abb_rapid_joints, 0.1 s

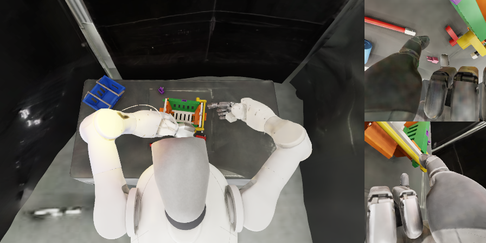R joints 102 -43 -51 75 29 8 -18, 504 -164 92, 6 97 -25, -13 26 96, 35, tips -50 -71 199, -47 -115 199, -25 -77 96, -5 -80 91, 13 -87 82. L joints 108 -15 -52 95 -133 -33 4, 339 -42 85, 23 -24 -94, -21 -96 20, 35, tips -47 74 197, -46 117 197, -25 77 98, -4 79 93, 14 85 83. Camera 47 2 1210, 32 -1 -95, -3 -100 0
T_ROB_R: MoveAbsJ [101.5,-43.2,-50.8,75.2,29.5,8.3,-18.4], vmax, fine, tool0;
T_ROB_R: g_MoveTo 34.6;
T_ROB_R: Set_thumb [-50.4,-71.4,199.2];
T_ROB_R: Set_index [-46.7,-115.4,199.1];
T_ROB_R: Set_middle [-25.5,-77.5,96.4];
T_ROB_R: Set_ring [-5.3,-80.4,90.8];
T_ROB_R: Set_little [12.9,-86.6,81.5];
T_ROB_L: MoveAbsJ [108.0,-14.6,-52.0,95.2,-133.2,-33.5,4.5], vmax, fine, tool0;
T_ROB_L: g_MoveTo 34.6;
T_ROB_L: Set_thumb [-46.7,73.5,196.5];
T_ROB_L: Set_index [-45.6,117.3,196.6];
T_ROB_L: Set_middle [-25.3,77.1,98.0];
T_ROB_L: Set_ring [-4.1,79.2,93.2];
T_ROB_L: Set_little [14.4,84.7,82.5];

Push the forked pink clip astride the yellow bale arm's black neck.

T_ROB_R: MoveAbsJ [106.6,-46.8,-56.1,86.9,15.1,1.7,-9.0], vmax, fine, tool0;
T_ROB_R: g_MoveTo 32.2;
T_ROB_R: Set_thumb [-50.0,-72.0,199.0];
T_ROB_L: MoveAbsJ [108.3,-14.8,-52.3,95.8,-133.4,-33.5,4.2], vmax, fine, tool0;
T_ROB_L: g_MoveTo 37.3;
T_ROB_L: Set_thumb [-46.5,74.0,196.4];
T_ROB_L: Set_index [-45.3,116.6,196.4];
